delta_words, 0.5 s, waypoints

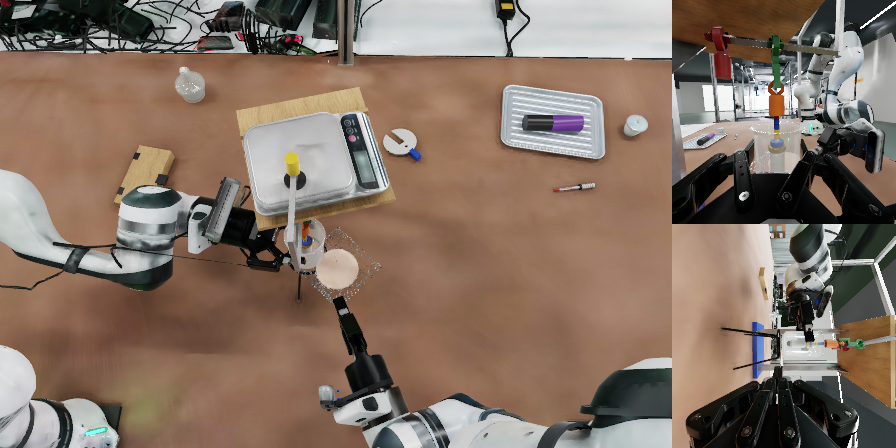R 0 892 242, -36 1 93, -1 -100 1, 2. L -61 823 340, 97 -6 -25, -25 1 -97, 68. Camera 1023, -1 91 42, 100 1 0

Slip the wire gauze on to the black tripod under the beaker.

R left 3 down 1 away 3 ccw 1 tipright 1 close 2 L right 0 close 41
